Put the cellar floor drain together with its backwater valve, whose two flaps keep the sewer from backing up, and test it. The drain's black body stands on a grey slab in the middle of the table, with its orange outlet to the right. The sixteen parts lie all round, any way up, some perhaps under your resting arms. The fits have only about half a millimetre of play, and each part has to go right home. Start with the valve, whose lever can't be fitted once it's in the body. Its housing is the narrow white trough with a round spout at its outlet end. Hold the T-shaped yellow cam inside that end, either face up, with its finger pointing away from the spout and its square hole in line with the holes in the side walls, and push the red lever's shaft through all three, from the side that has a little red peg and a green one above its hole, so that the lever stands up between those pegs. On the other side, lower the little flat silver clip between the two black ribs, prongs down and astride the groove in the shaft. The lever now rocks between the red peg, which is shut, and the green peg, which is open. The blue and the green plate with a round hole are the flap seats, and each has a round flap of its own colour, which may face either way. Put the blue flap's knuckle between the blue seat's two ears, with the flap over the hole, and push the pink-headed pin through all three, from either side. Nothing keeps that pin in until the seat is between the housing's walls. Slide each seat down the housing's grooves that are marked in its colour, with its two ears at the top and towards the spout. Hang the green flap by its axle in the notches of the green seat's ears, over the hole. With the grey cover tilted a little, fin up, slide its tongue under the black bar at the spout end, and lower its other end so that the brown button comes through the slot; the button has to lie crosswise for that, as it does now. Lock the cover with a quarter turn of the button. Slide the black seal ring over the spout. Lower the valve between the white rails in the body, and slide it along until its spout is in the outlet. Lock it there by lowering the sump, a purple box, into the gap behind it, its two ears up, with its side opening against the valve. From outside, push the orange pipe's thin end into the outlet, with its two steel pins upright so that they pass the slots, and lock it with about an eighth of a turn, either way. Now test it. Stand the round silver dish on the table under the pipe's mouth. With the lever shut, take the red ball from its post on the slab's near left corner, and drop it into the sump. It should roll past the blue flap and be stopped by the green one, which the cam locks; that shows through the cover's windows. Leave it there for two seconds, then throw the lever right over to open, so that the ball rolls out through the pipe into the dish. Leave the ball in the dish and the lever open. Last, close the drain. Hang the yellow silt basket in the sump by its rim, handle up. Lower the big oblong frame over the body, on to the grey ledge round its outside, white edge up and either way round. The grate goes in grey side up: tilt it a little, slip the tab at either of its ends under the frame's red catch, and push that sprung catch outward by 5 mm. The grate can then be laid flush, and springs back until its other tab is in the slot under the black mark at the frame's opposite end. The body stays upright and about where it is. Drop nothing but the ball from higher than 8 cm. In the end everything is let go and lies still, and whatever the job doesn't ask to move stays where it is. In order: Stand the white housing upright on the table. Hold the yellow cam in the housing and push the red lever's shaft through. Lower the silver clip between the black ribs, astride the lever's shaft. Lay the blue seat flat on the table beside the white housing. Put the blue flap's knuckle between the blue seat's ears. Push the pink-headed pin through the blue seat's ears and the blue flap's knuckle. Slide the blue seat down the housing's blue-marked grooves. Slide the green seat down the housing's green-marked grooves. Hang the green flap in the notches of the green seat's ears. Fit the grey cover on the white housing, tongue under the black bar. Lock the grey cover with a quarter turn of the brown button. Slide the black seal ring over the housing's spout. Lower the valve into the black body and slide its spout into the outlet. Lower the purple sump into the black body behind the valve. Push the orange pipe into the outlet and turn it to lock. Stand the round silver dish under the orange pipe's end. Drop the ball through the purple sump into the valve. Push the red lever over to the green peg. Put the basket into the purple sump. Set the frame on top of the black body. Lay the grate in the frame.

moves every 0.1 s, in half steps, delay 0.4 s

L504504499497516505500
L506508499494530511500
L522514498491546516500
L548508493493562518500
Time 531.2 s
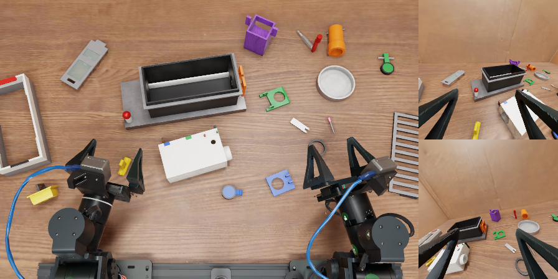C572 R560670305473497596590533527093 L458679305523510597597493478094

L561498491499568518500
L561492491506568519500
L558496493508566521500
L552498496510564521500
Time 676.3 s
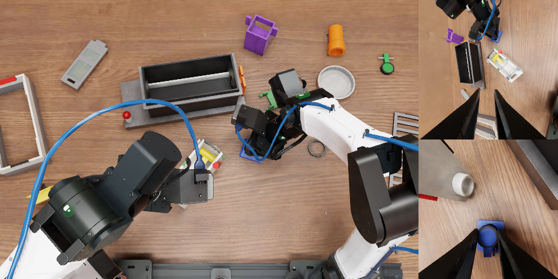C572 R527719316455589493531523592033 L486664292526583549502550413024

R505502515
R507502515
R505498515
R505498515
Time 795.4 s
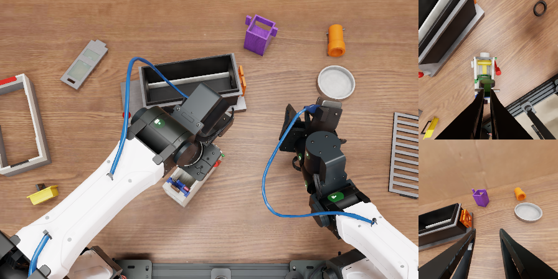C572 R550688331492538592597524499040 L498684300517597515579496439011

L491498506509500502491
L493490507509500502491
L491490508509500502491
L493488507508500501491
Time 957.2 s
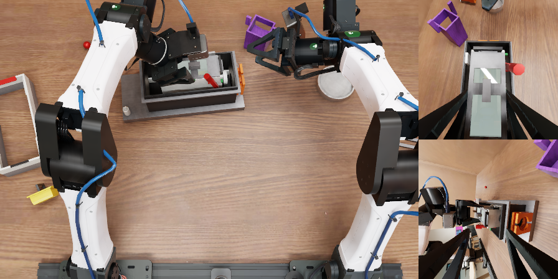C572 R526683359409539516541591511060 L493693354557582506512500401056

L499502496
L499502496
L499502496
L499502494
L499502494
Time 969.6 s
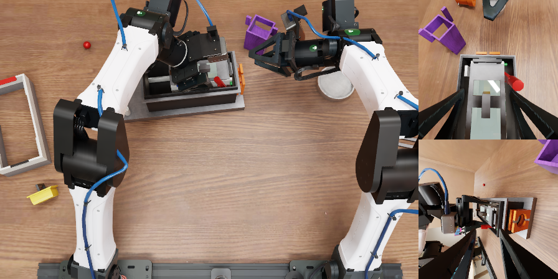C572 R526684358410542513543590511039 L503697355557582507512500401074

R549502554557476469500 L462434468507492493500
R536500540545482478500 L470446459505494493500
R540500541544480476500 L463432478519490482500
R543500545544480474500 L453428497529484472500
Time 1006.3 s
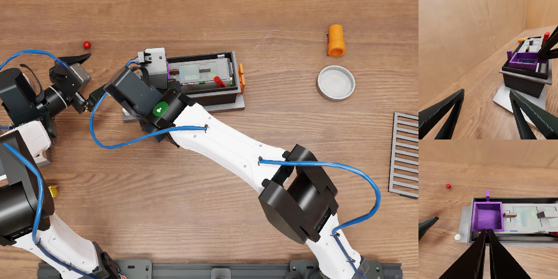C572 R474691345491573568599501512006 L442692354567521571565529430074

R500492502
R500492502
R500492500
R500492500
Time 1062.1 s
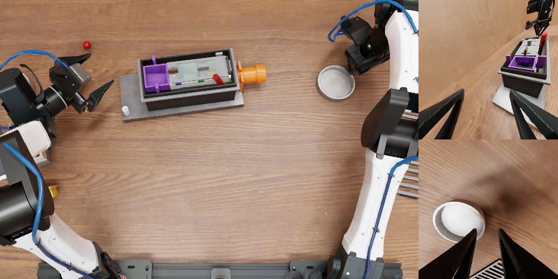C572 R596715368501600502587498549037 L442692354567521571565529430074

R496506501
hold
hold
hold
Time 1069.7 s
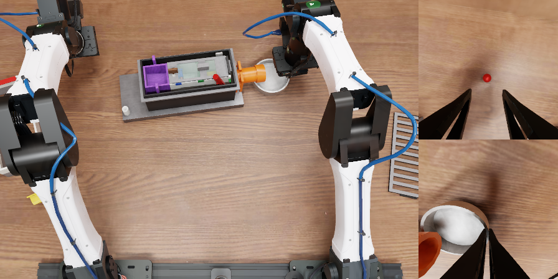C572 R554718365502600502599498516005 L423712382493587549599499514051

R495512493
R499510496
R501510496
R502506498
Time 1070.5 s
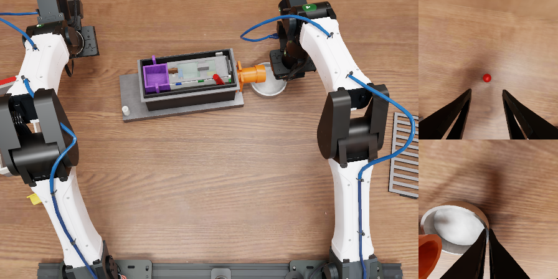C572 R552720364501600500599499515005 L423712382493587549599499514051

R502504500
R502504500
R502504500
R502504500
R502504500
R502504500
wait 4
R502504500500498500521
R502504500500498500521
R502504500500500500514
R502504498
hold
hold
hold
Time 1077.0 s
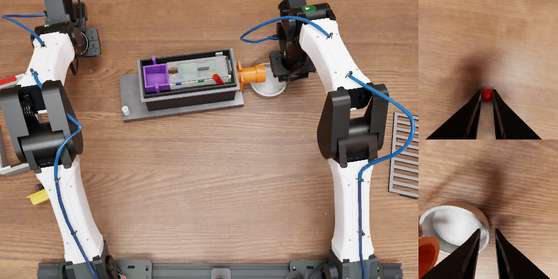C572 R552721364501600500599499515025 L422721387493588547599500514019

R492416469 L560340517526498499490
R479414465511498502500 L566356504522498498490
R467412465517500503500 L574366494520496496490
R456414471523500504500 L576372494522496496490
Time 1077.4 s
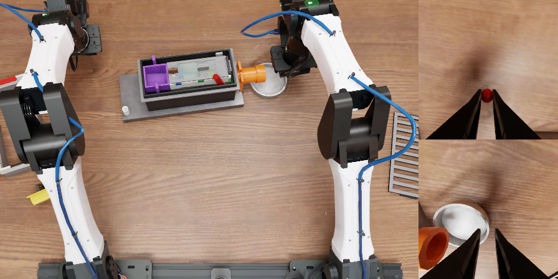C572 R552716364501600501599499515025 L426714384493591541599502513019

R467442484519502503500 L554394496520496496490
R468448479517504503500 L552412484516494497490
R467452474517506503500 L556426471511494496490
R457444463519506505500 L570430461509494496490
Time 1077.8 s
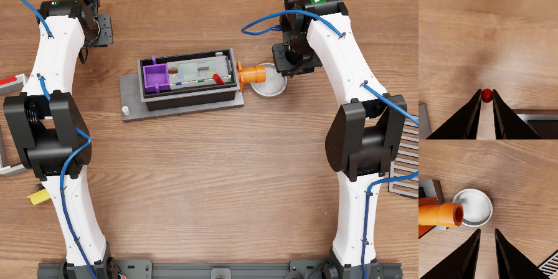C572 R550704359499600507599499517025 L436702382493590542599502512019

R465446474517504503500 L558432475513496496490
R474450480521506504500 L555434469513496496490
R479462484525508504500 L555440457511494496490
R475464476525508504500 L564442448511494496490
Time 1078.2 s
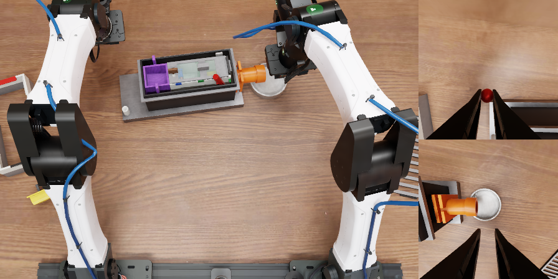C572 R543696356497599516598501518025 L444695379492590543599503513019

R480466481518506501500 L554444464513496494490
R492474489510506500500 L552448462515496493490
R504488497506508499500 L551456454513494494490
R504496499504506497500 L559458444513494496490
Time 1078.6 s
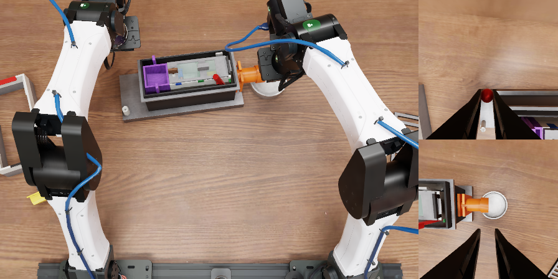C572 R539690353493596527598502518025 L452692373492590543599503512019

R504494499504506497500 L549454467517494493490
R502490502504504497500 L541462470519494492490
R500490500 L533474470517492493490
R500492500 L532482462513494494490
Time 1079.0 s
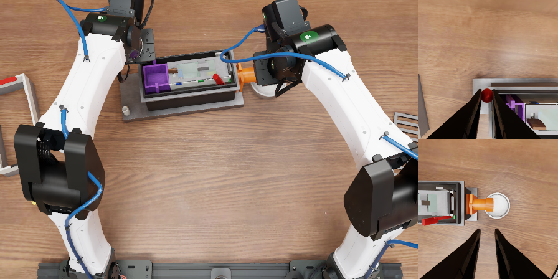C572 R536687351492594534598502517025 L462691363491591542599504512019

R500494500 L531476472515496493490
R500496500 L520478488515496493490
L512482498515494493490
L509488502513496494490
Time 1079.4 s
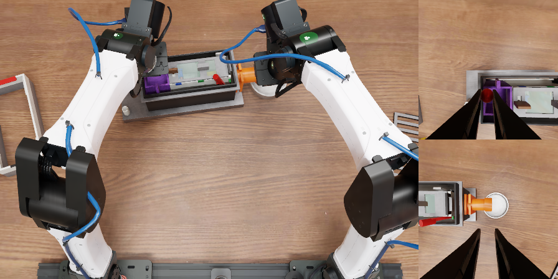C572 R536687351494594534599501516025 L467691357491590543599504512019

L509482502513496494490
L511480504513498494490
L511482504513498494490
L511484502511498494490
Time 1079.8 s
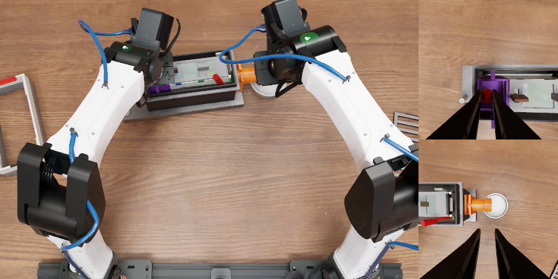C572 R536686351494593535599501515025 L470693354491589544599504513019

L509486502511498494490
L509486504511498494490
L509482502511498494490
L508480501509498494490
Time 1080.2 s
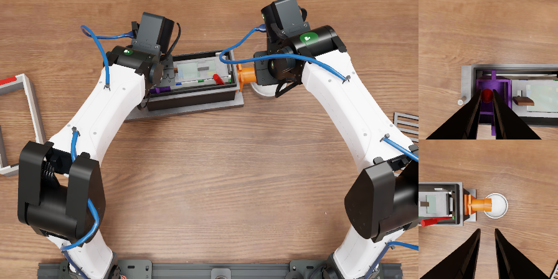C572 R536686351494593535599501515025 L470696354490589545599504513019

L508480501509498494490
L508480501509498494490
L508480501509498494490
L508480501507498495490
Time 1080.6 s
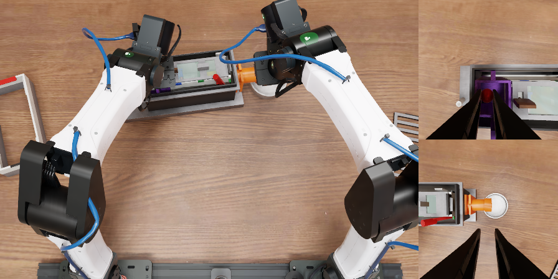C572 R536686351494593535599501515025 L470697354491588546599504513019

L507480503507498495490
L505484503505500495490
L502490502
hold
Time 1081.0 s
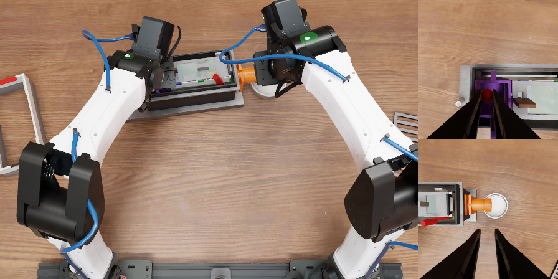C572 R536686351494593535599501515025 L470696354491588547599503514019

hold
hold
hold
hold
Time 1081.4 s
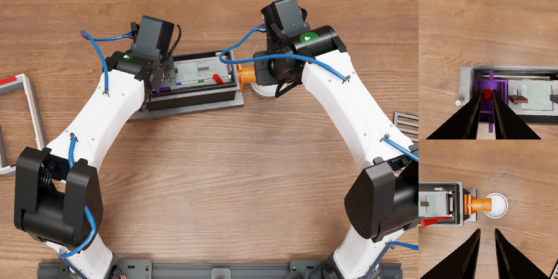C572 R536686351494593535599501515025 L471694354492587549599501515019

hold
hold
hold
hold
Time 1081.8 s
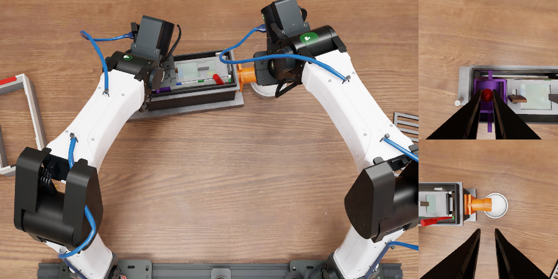C572 R536686351494593535599501515025 L471694354493587549599500514019

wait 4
L500500500500500502514
L500500500500500502513
L498500500500500502511
hold
hold
hold
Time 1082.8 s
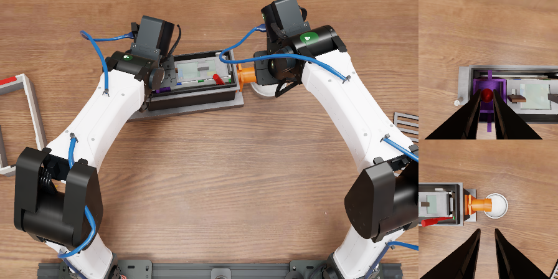C572 R536686351494593535599501515025 L471694354493587549599500514026

hold
hold
hold
hold
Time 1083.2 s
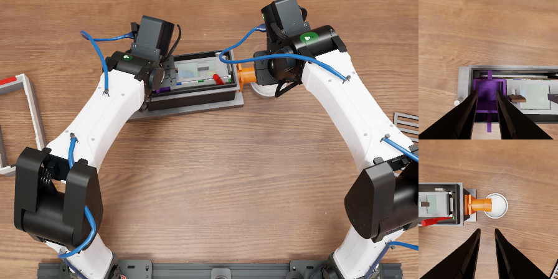C572 R536686351494593535599501515025 L471694354493587549599500514031

hold
hold
hold
hold
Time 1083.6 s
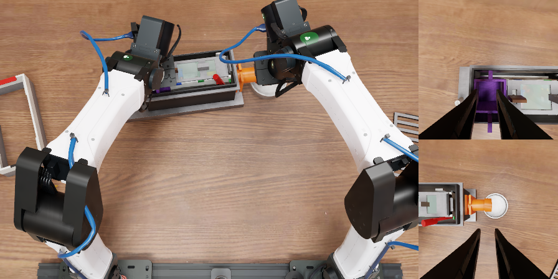C572 R536686351494593535599501515025 L471694354493587549599500514031

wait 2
R500500500500500500482 L504490499502500498500
R500500500500500500482 L506478499504500497500
R500500500500500500493 L509464494506502497500
L512452490505502495500
R472488503 L506448489499500496500
R444476506 L501444494495496497500
R427474511 L497438505497494494500
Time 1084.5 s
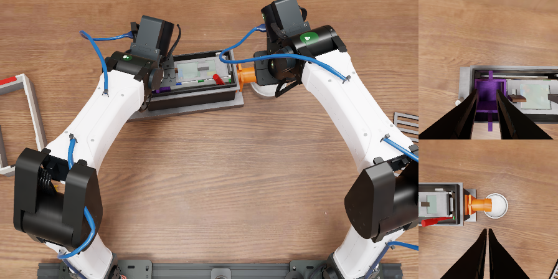C572 R536686351494593535599501515004 L471693354493586550599500514031

R424494508 L481444497492492491500
R428508505496508499500 L468460479482490489500
R427512503496510499500 L454468470477488486500
R429514499498510498500 L449470469479490484500
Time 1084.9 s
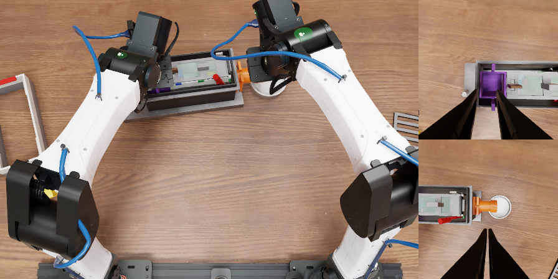C572 R530681351492593536598502518004 L470687350492588547599502514031

R431516499500510498500 L449474465481492483500
R432518494499510496500 L450474458481494483500
R453520498499510496500 L466472472489498486500
R454528494499510496500 L465472474491498485500
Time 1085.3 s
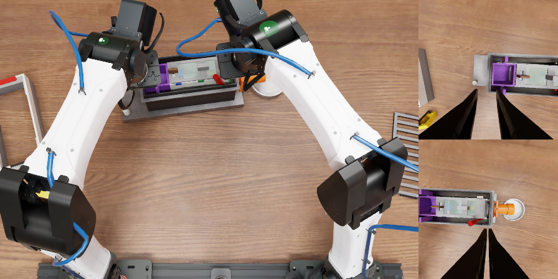C572 R515678351490593535598503519004 L463683344491594534598503519031

R452532493499510496500 L459476467489498486500
R441534487499508496500 L445478457485496486500
R453534488497508494500 L460478471492498487500
R481530497497508494500 L460482471492500489500
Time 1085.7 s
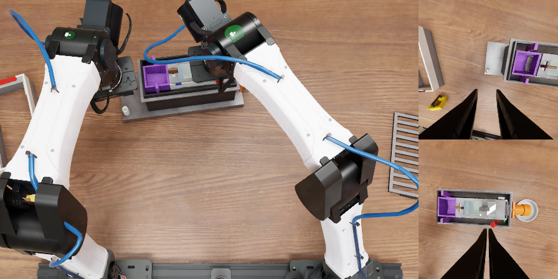C572 R503678349490593535598503519004 L454682337493597521597502524031

R501522508499510496500 L457486465490500488500
R510518512501510496500 L445490455488498488500
R510518512501508494500 L458490469492498489500
R510518512501506494500 L461496464490500490500
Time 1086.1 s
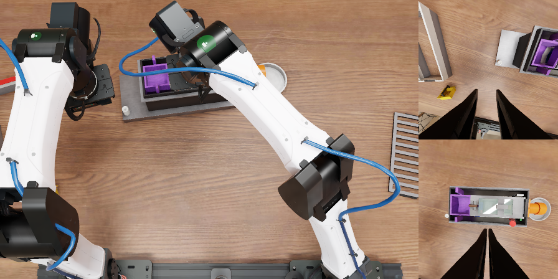C572 R493680345490593535598504519004 L444681329496599511596501528031

R510518510501506496500 L457504455486500488500
R510518508499504496500 L446508447481496487500
R507518505 L459508457486498488500
R506518501 L460516459486500488500
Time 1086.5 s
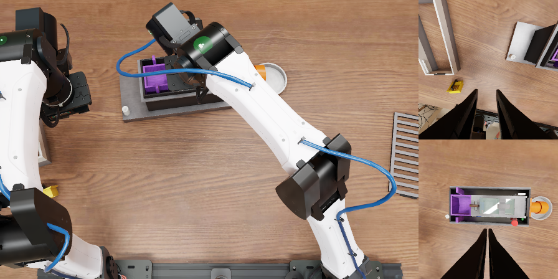C572 R492680345490593535598503517004 L434681322499600504595500530031

R504516499 L457524455481500487500
R504512499 L446528447477496486500
R502508500 L460528459479498488500
L458540461477498486500
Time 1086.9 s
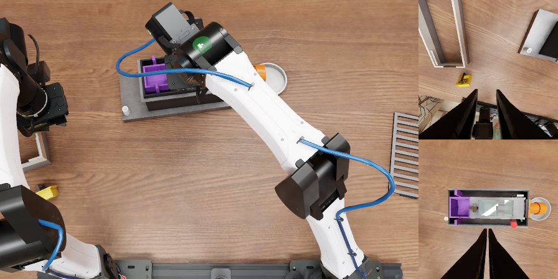C572 R493681346492593537599503516004 L425681315502600497594500533031

L456548457473498487500
L451554452469496485500
L460548459473498487500
L474548468475498488500
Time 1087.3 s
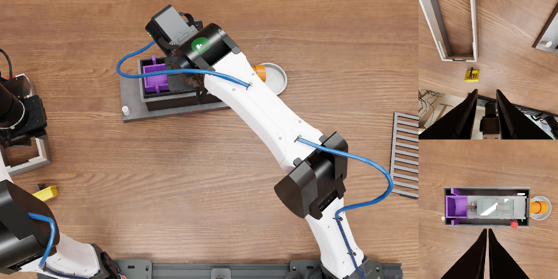C572 R493683346493593536599502516004 L416683308505599490593499536031

L483548475478498490500
L488550480478496490500
L489546482480496489500
L489540486482496491500
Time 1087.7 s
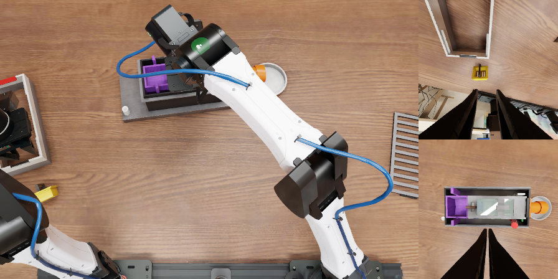C572 R493683346493593536599502516004 L409689302510597479592499539031

L492534487484496493500
L494532489486496492500
L494532491486494492500
L494532489486494492500
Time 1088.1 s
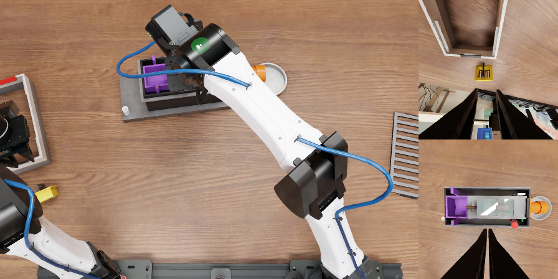C572 R493683346493593536599502516004 L406694300513595471592500540031

L494532491486494492500
L495526493491494494500
L497520494493496495500
L499516496493496495500
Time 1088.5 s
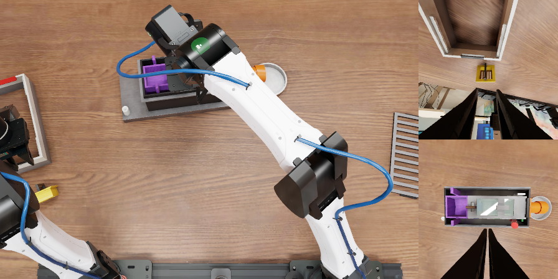C572 R493683346493593536599501516004 L405697299514594468591500540031

L501516496493496495500
L499516496495496495500
L499516496495496495500
L500514498495496497500
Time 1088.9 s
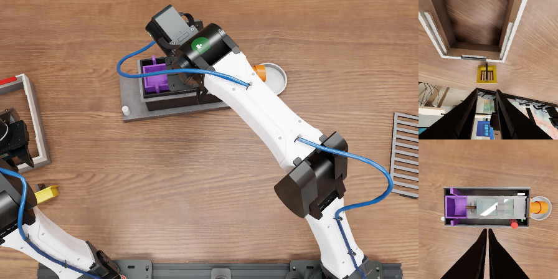C572 R493683346493593536599501516004 L405699298515593465591500541031

L502510500
L502504500
hold
hold
R508510501
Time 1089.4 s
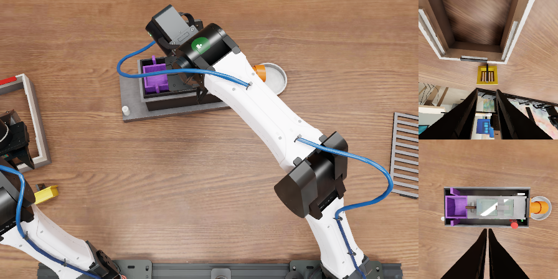C572 R493683346493593536599501516004 L404700297517591463591500542031

R517522503
R518512499
R520490500502500502500
R513474502507500505500
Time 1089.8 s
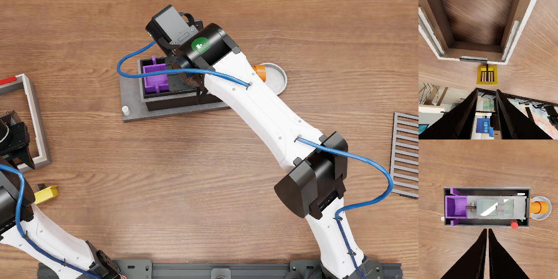C572 R493684346493593536599502516004 L404701297517591463591500542031

R514474499507500505500
R510464500507500507500
R510458500509498506500
R508456501509498506500
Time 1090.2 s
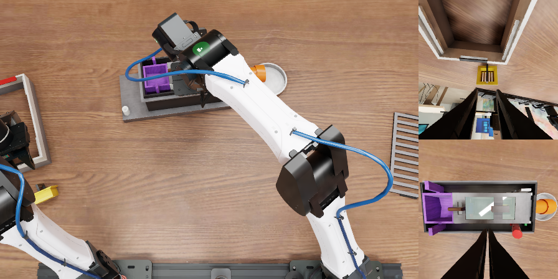C572 R496692347496595532599499514004 L404701297517591463591500542031

R510460500509498506500
R511462502507500507500
R510464500507500507500
R506462499507498507500
